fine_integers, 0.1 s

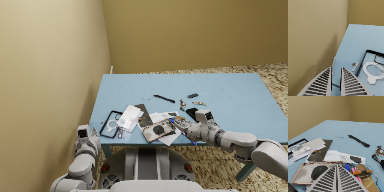R 479 -137 72, 68 53 -51, 54 -83 -15, 0. L 458 275 38, 84 19 -51, 22 -98 -1, 20. Camera -58 16 795, 70 0 -71, 0 -100 0
47921,-13712,7201,-23522,-5896,-12669,0,45829,27506,3824,-26150,-2797,-14974,2035

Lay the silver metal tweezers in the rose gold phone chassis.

47696,-13882,8071,-23392,-5911,-12728,0,46514,28145,3912,-26143,-2764,-15090,2072
